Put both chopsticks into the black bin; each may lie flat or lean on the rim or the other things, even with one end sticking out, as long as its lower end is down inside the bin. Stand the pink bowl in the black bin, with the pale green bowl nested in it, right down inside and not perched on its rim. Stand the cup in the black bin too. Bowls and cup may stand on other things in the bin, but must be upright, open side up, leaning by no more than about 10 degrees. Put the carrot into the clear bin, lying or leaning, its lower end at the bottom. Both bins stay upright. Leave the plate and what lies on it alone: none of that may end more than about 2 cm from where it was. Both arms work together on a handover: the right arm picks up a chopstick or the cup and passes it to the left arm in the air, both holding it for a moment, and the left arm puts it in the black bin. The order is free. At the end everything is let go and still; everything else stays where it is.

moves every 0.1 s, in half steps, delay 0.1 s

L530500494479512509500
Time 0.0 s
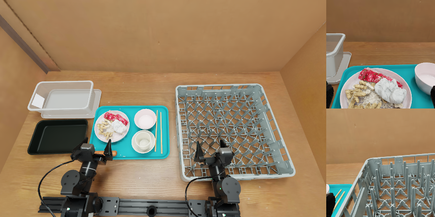C562 R547664296491504600599511508098 L431669300510510599599498490099

L560500490459526518500
L585476485448536527500
L589452487448540531500
L592452491446540531500
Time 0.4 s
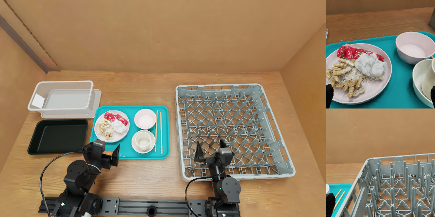C562 R547664296491504600599511508098 L440675298523537590597500476099

L590456495446540531500
L588468501446540529500
L587478507446542527500
L581502519467532514500
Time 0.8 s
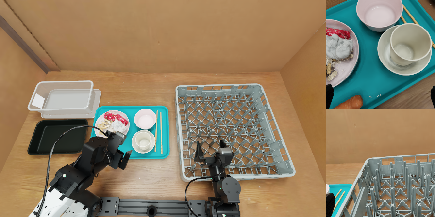C562 R547664296491504600599511508098 L455673294530575559587503452099

L584520529488522503500
L562524526500512496500
L542522526502504496500
L521510517
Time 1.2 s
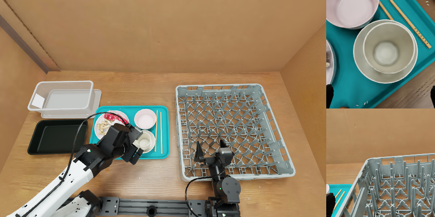C562 R547664296491504600599511508098 L467679297529587540580501439099

L512506505
L506502500
L506500500
L506500500
L506500500
L504500500
L504500500
L504500500
L504500502
L504500502
L504500500
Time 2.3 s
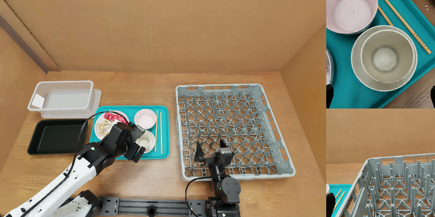C562 R547664296491504600599511508098 L469680299530586541580501439099

L504502500
L504502500
hold
hold
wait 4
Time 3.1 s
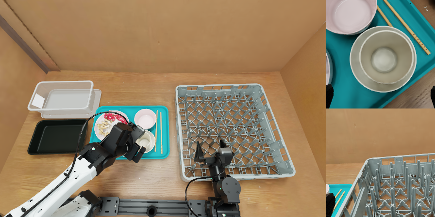C562 R547664296491504600599511508098 L469680299530586541580501440099

L513524513
L523546525500502500500
L528570528
L528578526496504502500
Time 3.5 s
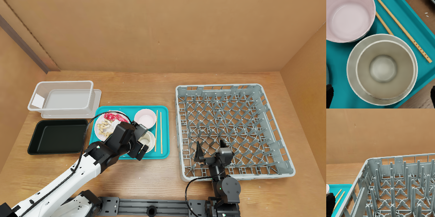C562 R547664296491504600599511508098 L472684302532585542579501439099

L523564521
L517552515
L510528507
L504512502
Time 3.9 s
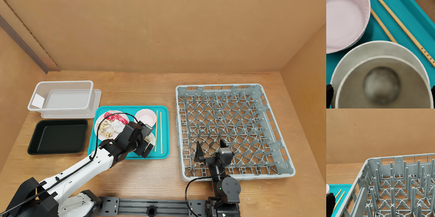C562 R547664296491504600599511508098 L476695306532586541579500439099

L500502498498502500460
L502500500498502500460
L502500500500502500460
L502500500500502500460
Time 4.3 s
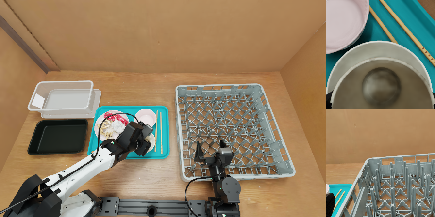C562 R547664296491504600599511508098 L476696307531586541579500438072

L500500500500500500460
L500500500500502500460
L504476506502500498490
L509452512506500496490
L511406515506502496490
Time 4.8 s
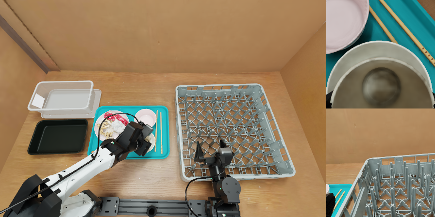C562 R547664296491504600599511508098 L476696306531586540579500438072

L517362521506502496490
L514322535512502491490
L506312538512502491490
L448350535512482491490
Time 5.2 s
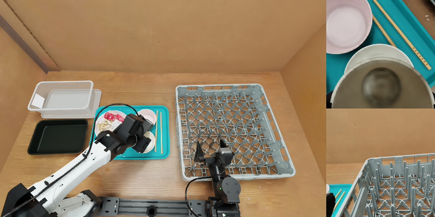C562 R547664296491504600599511508098 L476680306528589536579500438072

L396388538514462493490
L350434533512450495490
L338454532512448495490
L329474524508448498490
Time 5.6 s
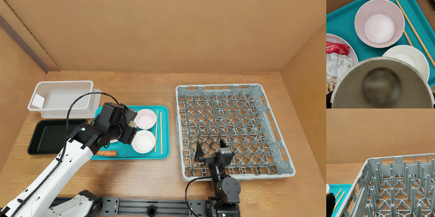C562 R547664296491504600599511508098 L459666312522587544590499456072

L328496510502452500490
L330504508500454502490
L334502506500456500490
L336498508502458500490
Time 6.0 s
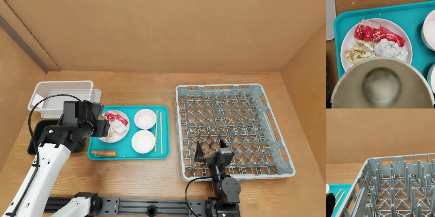C562 R547664296491504600599511508098 L429665315506586550599500489072

L336500512502460500490
L337500518502460500490
L335492522504458502490
L331478528508458504490
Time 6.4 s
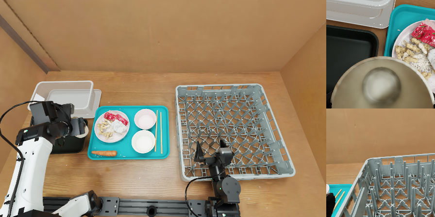C562 R547664296491504600599511508098 L401670315492588546598499519072

L329474528510456505490
L325478526508454506490
L323480522506452506490
L331508518506452506490
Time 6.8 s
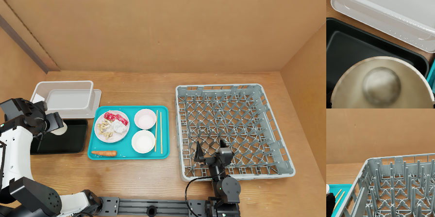C562 R547664296491504600599511508098 L377670319481588544591499540072

L343536515506452506490
L394572504502466504490
L438592500500480502490
L473590492500490500490
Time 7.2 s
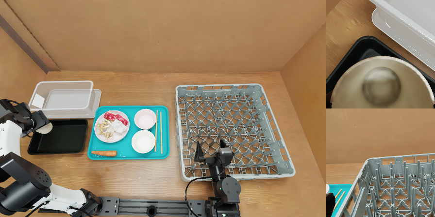C562 R547664296491504600599511508098 L352680323469586541579499561072

L489596483496494496490
L489578483496494498490
L489560485
L489534487
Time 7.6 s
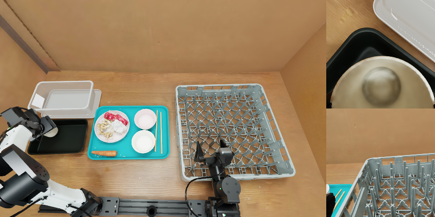C562 R547664296491504600599511508098 L351694323468586541578499562072

L487516487
L487506489
L485504491
L485504491
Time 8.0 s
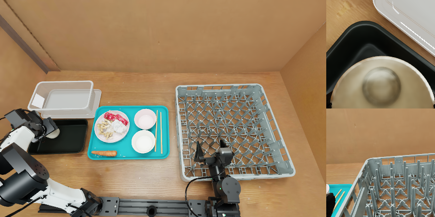C562 R547664296491504600599511508098 L352697323469586541578499562072

L485504489
L485504489
L485504491
L485504491
L485504489
L485502491
L485504491
L485504489
L485504489
L485504489
L485502489
L485504491
L490502493
L492502494
L492502494
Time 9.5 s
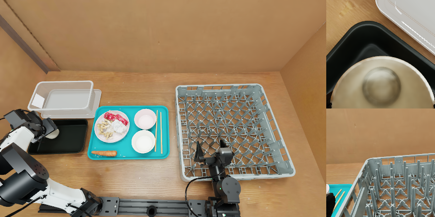C562 R547664296491504600599511508098 L351697322468586540578499563072

L492502494
L492502494
L492502494
L492502494
L494502496
L496502498
hold
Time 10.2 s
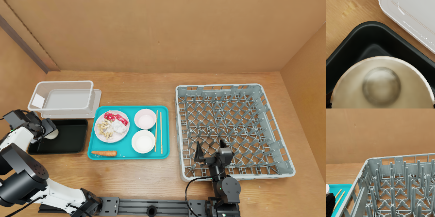C562 R547664296491504600599511508098 L350697322468586540577500564072

hold
L498502498498500500526
L498502498498500500526
L498500500498500500521
L500494504
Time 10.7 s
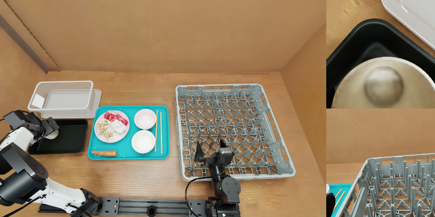C562 R547664296491504600599511508098 L350698321467586539577500564096

L502490506
L502490506
L506464502506502502500
L510436495510502505500
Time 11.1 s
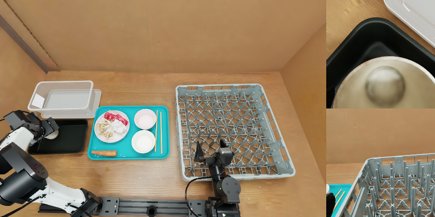C562 R547664296491504600599511508098 L350698321467587538576501565096

L521390491508504504500
L531346490506504502500
L569342512506522502500
L604354538510540501500
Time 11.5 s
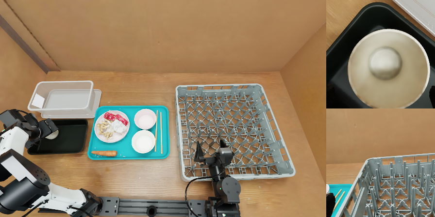C562 R547664296491504600599511508098 L354689315472590533576500565096

L653404551508556496500
L676442560508566492500
L688462559505570488500
L695474551503570484500
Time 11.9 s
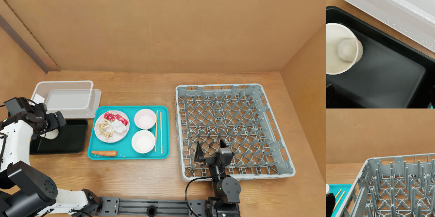C562 R547664296491504600599511508098 L375678321483592537589498545096

L699478544501570484500
L699478542503570482500
L699478540503570480460
L697478542501568480460
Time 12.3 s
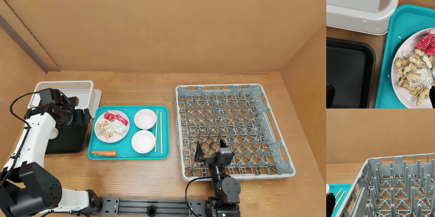C562 R547664296491504600599511508098 L406679328504594534599492512086

L699480546501568478460
L699484544499568478479
L687494539499566476490
L672504536499564476500
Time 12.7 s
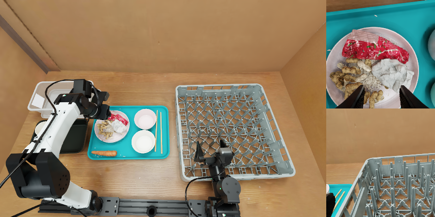C562 R547664296491504600599511508098 L435680335522594525596483479036

L638522528501546482500
L612534523503530486500
L579530517505516490500
L557526509503510490500
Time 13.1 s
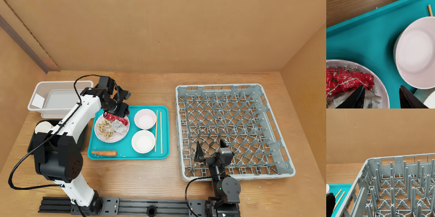C562 R547664296491504600599511508098 L454688340531593518589478460036

L540512498500506492500
L531506488498506492500
L529500486498506492500
L527498486498506492500
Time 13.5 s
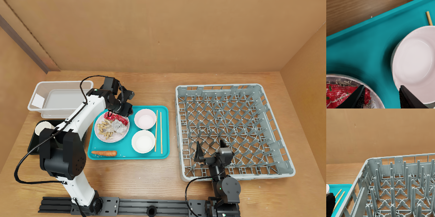C562 R547664296491504600599511508098 L456690342532593520588478459036

L527498486498506492500
L527498486498506492500
L527498486498506492500
L527498486498506492500
L527498486498506492500
L523496491500506494500
L514494495
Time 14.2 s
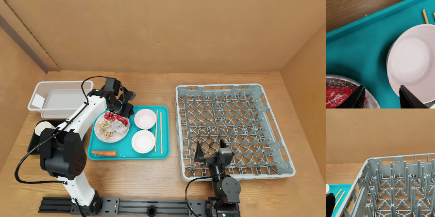C562 R547664296491504600599511508098 L458691341534592518588476458036

L506494498
L504494498
L502494498
L502494500
L502494500
L502494500
L502494500
L502494500
L502494500
L502494500
L502494500
L502494500
L502494500
L502494500
L510516505
L517540509
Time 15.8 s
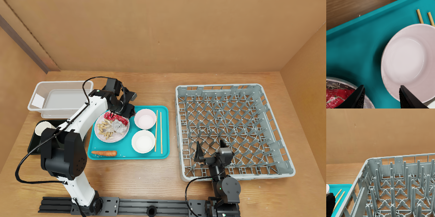C562 R547664296491504600599511508098 L460691341536592518587475457036

L521560509
L520580507492498500500
L516576503490496503500
L512564501490496503500
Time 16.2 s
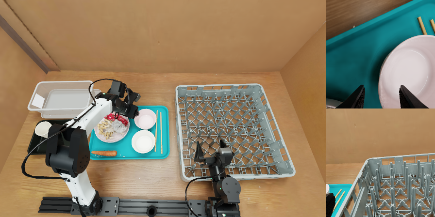C562 R547664296491504600599511508098 L464698344537591520586475455036

L504540500494496502464
L498526500496496502464
L494518498496498502488
L494518498494498502495
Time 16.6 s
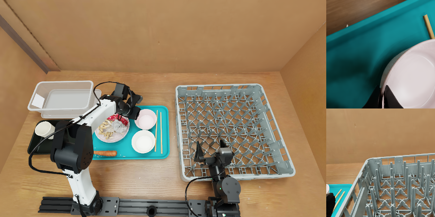C562 R547664296491504600599511508098 L466702344537591519586475455005

L494518498496498502495
L494516498496498502496
L496492504500498502495
L499466512504498500495
L499420514502498500495
L501372518500498502495
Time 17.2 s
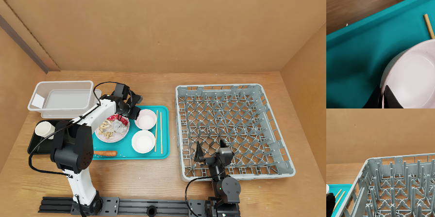C562 R547664296491504600599511508098 L466702344537591519586474456005

L473342522508486500495
L445336517514474499495
L393382488512454501495
L346424477512434501495
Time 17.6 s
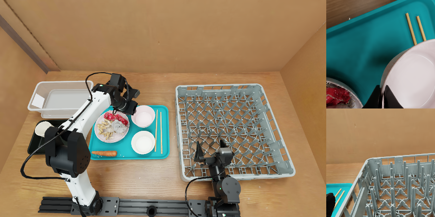C562 R547664296491504600599511508098 L464686341535593513587472460005

L317466457506424504495
L314492445500422504495
L318500443500422504495
L320498440500424504495
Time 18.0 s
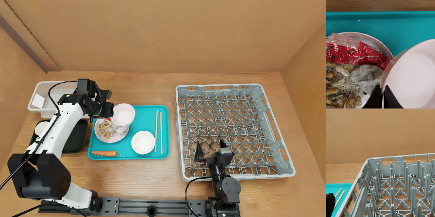C562 R547664296491504600599511508098 L435679334527592530596473496005

L320496440500424506495
L320494440502424506495
L322496438500424506495
L322498434500426504495
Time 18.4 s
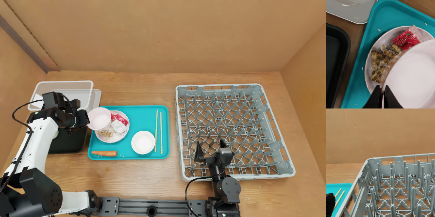C562 R547664296491504600599511508098 L407680324512592538590474534005

L324506434500424504495
L326514432500422506495
L371552446498442504495
L411592459496462502495
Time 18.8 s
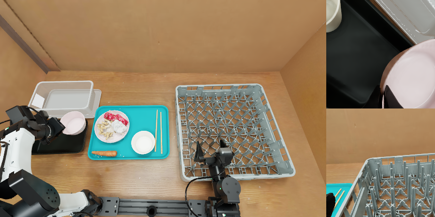C562 R547664296491504600599511508098 L379681315495591542570474566005

L458616470490480497495
L480614473488488495495
L487584481492492498496
L487564483494492500495
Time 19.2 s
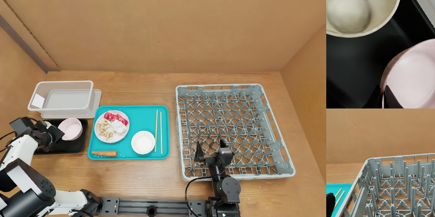C562 R547664296491504600599511508098 L373696312491591541564474572005

L487538485494494500495
L487522485494494500495
L483510487496494502495
L483508487496494502495
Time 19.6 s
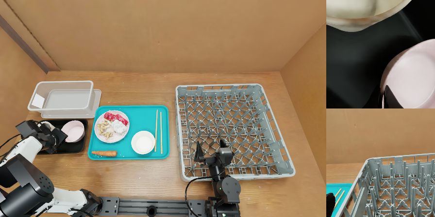C562 R547664296491504600599511508098 L373703312492591540563474573005

L483508487496494500495
L485508487496494500495
L485508487496494502495
L485508489496494500495
